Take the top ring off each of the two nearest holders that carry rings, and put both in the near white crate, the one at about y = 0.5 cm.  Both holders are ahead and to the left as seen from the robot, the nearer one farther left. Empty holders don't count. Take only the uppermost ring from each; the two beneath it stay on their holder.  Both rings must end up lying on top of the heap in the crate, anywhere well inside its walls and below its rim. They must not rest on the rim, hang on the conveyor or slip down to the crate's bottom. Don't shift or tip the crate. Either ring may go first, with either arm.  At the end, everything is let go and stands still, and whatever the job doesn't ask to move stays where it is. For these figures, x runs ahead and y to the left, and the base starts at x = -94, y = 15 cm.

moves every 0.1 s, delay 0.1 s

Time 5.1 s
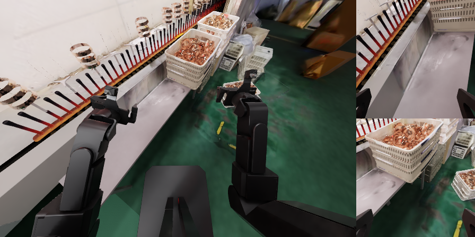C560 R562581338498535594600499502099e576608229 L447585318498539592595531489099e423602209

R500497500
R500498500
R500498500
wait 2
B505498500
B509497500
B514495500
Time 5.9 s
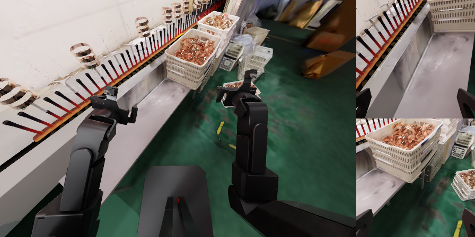C560 R562581338498535594600499502099e576608230 L447585318498539592595531489099e423602209

B518493500
B519492500
B519492500
B519492500
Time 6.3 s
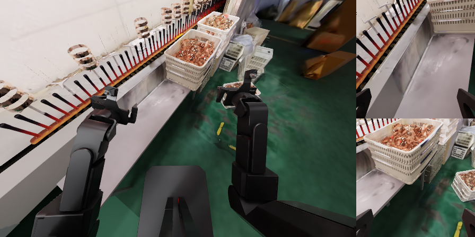C560 R562581338498535594600499502099e576608229 L447585318498539592595531489099e423602209

B519492500
B519492500
B519492500
B519493500
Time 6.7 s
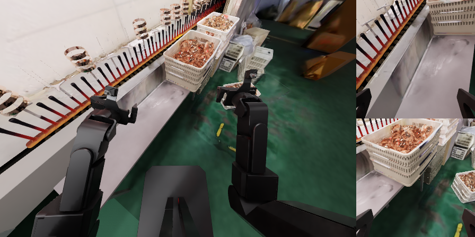C560 R562581338498535594600499502099e576608229 L447585318498539592595531489099e423602209

B519493500
B519493500
B519492500
B519492500
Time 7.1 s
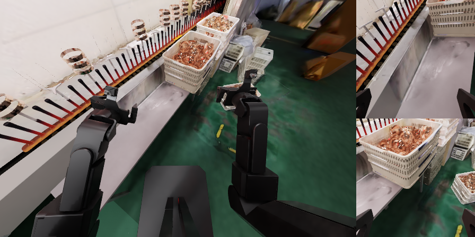C560 R562581338498535594600499502099e576608229 L447585318498539592595531489099e423602209

B519492500
B519492500
B519492500
B519492500
